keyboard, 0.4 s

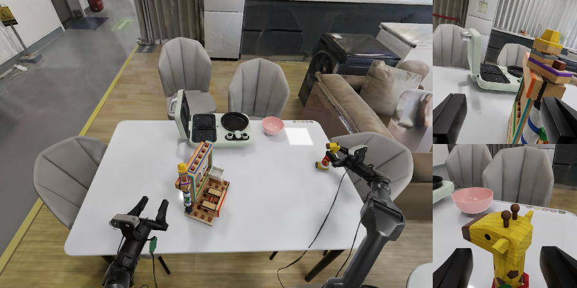R 580 737 664, -38 19 91, 92 1 38, 54. L -189 644 342, 26 -5 97, 94 -22 -26, 60. Camera 875, 2 73 69, 100 -2 0

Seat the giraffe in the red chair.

R> a2 f2 w5 L> x1
